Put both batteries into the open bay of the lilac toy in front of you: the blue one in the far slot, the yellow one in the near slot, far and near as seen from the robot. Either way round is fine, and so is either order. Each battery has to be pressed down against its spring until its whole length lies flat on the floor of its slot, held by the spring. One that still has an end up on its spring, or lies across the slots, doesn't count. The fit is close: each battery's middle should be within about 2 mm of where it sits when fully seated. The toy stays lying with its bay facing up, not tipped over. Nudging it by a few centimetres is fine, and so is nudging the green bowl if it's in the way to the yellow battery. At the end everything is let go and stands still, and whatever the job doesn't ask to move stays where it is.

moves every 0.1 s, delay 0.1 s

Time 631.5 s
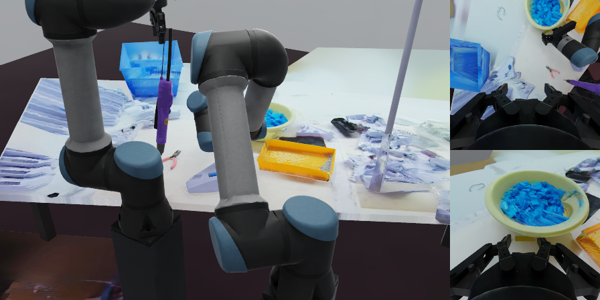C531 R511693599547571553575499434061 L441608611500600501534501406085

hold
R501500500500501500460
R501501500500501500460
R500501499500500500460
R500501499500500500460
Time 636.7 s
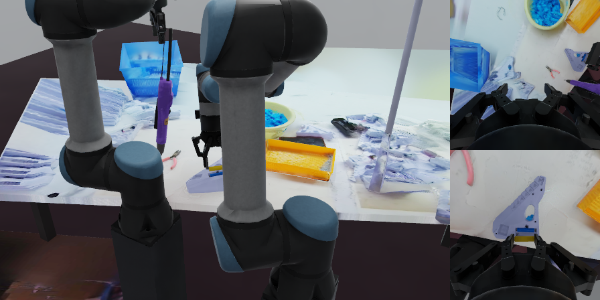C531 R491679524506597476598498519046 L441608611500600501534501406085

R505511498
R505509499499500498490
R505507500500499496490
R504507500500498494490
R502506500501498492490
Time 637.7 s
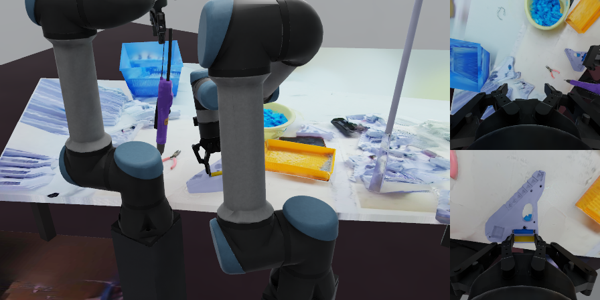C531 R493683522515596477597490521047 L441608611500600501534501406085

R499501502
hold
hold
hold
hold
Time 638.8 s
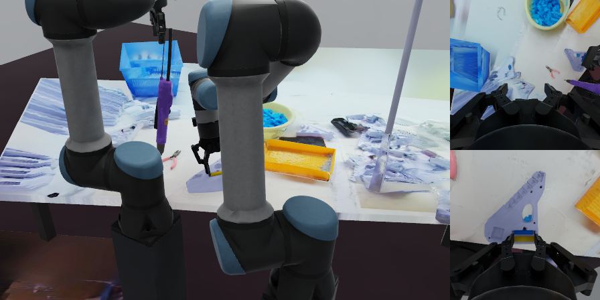C531 R493683523516596477597488521047 L441608611500600501534501406085

R500496500500500500512
R499493501
R498489503502500501500
R496485504505500501500
R495487505507499501460
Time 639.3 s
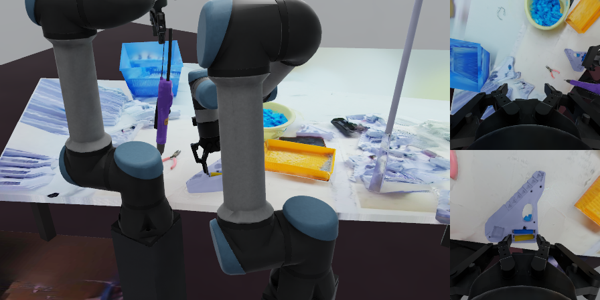C531 R492682523516596477597489521059 L441608611500600501534501406085

R495490504509499502460
R495494503510499502460
R495497502510499502490
R496498501508499501460
R496499500505499501465
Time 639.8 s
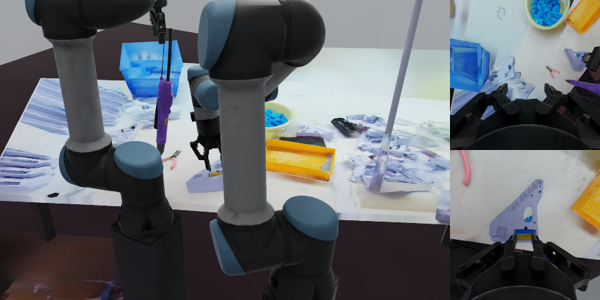C531 R491680524514598485597489521028 L441608611500600501534501406085

R497499500503499500480
R498499499502499500482
R499499499501500500486
hold
hold
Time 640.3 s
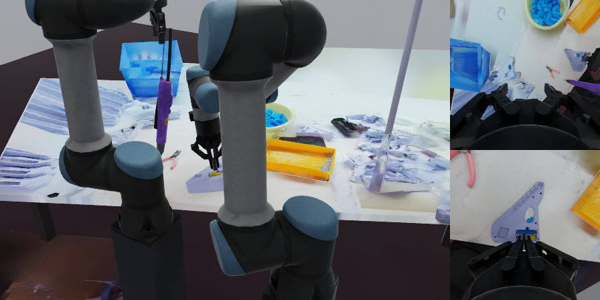C531 R490680524514598488597489521001 L441608611500600501534501406085

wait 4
R501504500
R502507500500499500499
R502509499
R503511498
R503512498
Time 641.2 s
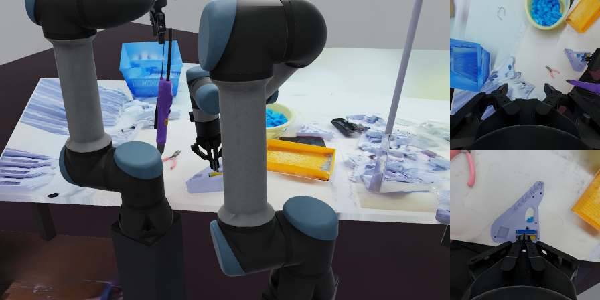C531 R490680524514598489597489521001 L441608611500600501534501406085

R503512498
R503511498
R502510498
R502508499
R502506499
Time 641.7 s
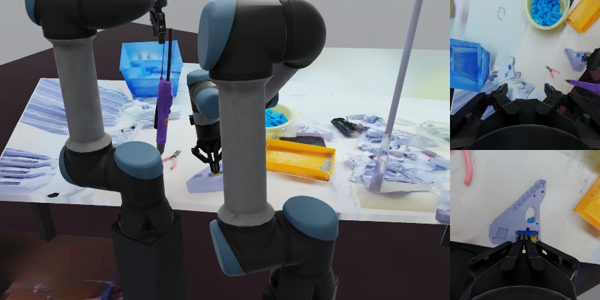C531 R490683523514598490597489522001 L441608611500600501534501406085

R502505499
R502504500
R502504500
R502503500
R501502500
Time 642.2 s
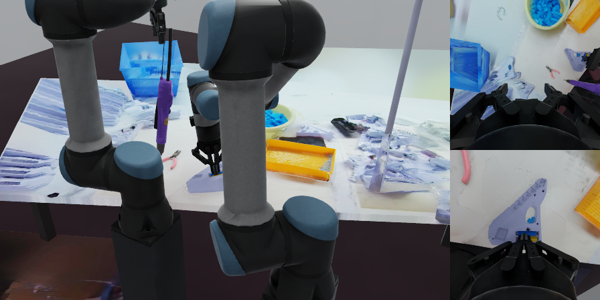C531 R491684523514598489597489522001 L441608611500600501534501406085

R501502500
R501502500
R500490501499500500540
R499478503499500500540
R501462501494501502540
R503449500489502504540
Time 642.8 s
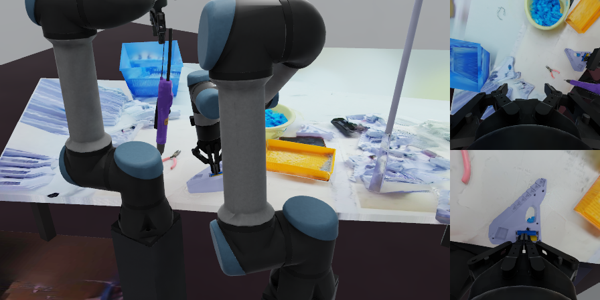C531 R491682523514598488597489522005 L441608611500600501534501406085

R505449499488503504540
R505452498488503504540
R504465499492502503540
R502476500495501502540
R501485501498501502540
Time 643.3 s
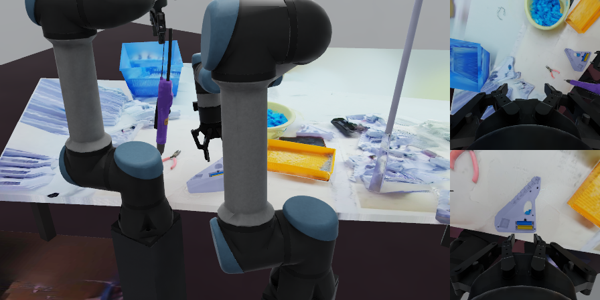C531 R492670522511597477598494521051 L441608611500600501534501406085

R500490502499500501528
R500493502500500501514
R500495502501500501505
R500496502
R500497501
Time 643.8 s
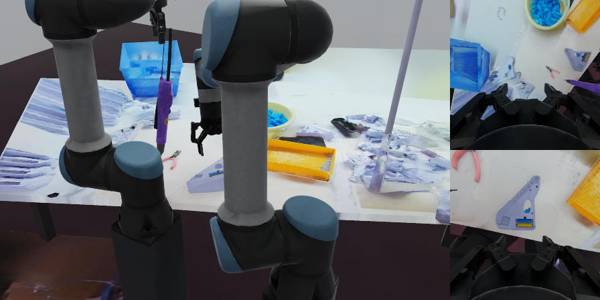C531 R492667522510596475598495521085 L441608611500600501534501406085

R500498501
hold
hold
hold
hold
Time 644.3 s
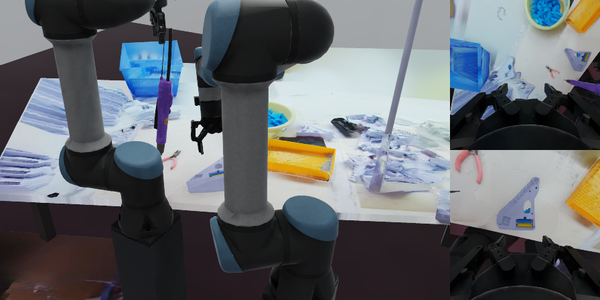C531 R492666523509597476598496520085 L441608611500600501534501406085

hold
hold
hold
hold
hold
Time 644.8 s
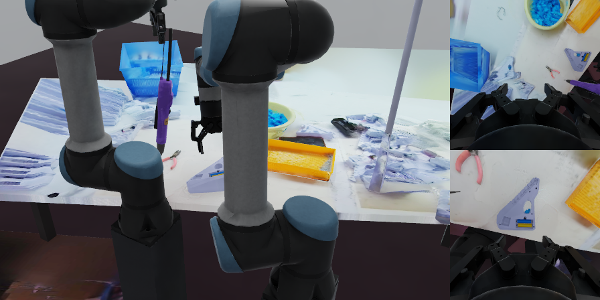C531 R492666523509597476598496520085 L441608611500600501534501406085

hold
hold
hold
hold
hold
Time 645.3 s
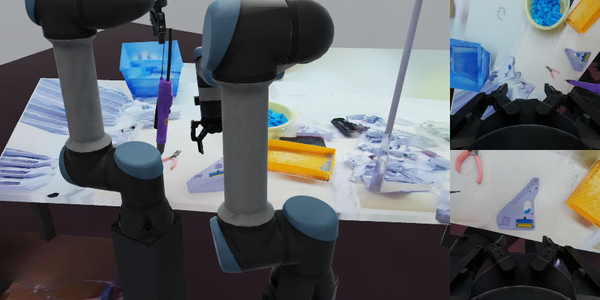C531 R492666523509597476598496520085 L441608611500600501534501406085

done
